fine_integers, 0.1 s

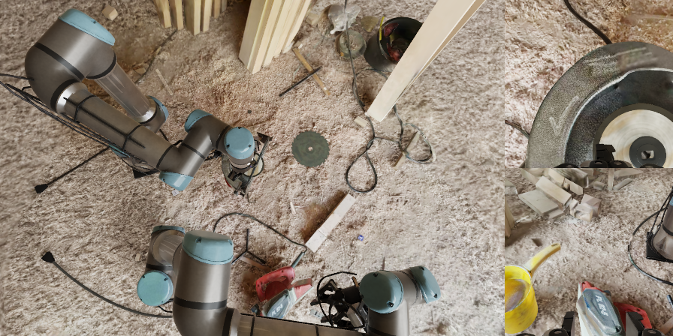R 489 -471 333, -69 -17 -70, -23 97 0, 48. L 403 22 244, 0 0 -100, 83 56 -1, 0. Camera 370 -195 1172, 7 22 -97, 95 -30 0
48931,-47072,33326,2672,-23350,1179,4800,40268,2248,24360,-14704,-27729,81,8

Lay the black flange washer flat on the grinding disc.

48936,-47063,33314,2676,-23353,1183,4791,39701,1878,24259,-15182,-27469,80,0
